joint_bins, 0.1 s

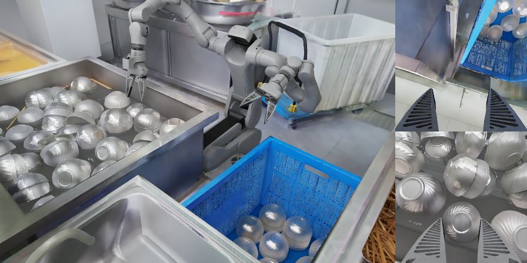R joints 87 -37 -157 -92 145 -63 -7, 534 -273 766, 28 9 -96, 27 -96 -1, 82. L joints 101 23 -88 -166 20 -61 -70, 344 328 816, 93 -2 -38, -10 95 -29, 119. Camera 1341 890 1484, -61 -55 -56, -67 74 0

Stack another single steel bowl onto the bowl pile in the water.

128 128 128 128 128 128 128 178 128 128 128 128 128 128 128 253
